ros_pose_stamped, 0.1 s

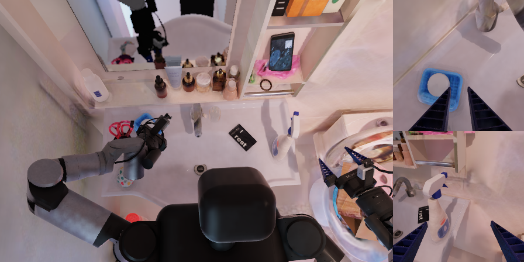R 243 -428 241, 91 33 -26, 34 -94 -1, 103. L 412 184 105, 60 -22 -77, -61 -75 -26, 29. Camera 13 59 1214, 33 -2 -94, -6 -100 0
right_pose: {position: {x: 0.2428, y: -0.4285, z: 0.2412}, orientation: {x: -0.783, y: -0.135, z: -0.598, w: 0.109}}
right_gripper: {position: 0.1034}
left_pose: {position: {x: 0.4124, y: 0.1835, z: 0.1046}, orientation: {x: -0.871, y: 0.356, z: -0.337, w: 0.012}}
left_gripper: {position: 0.0291}

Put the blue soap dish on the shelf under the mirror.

left_pose: {position: {x: 0.4105, y: 0.1941, z: 0.0866}, orientation: {x: -0.862, y: 0.379, z: -0.336, w: 0.014}}
left_gripper: {position: 0.0279}
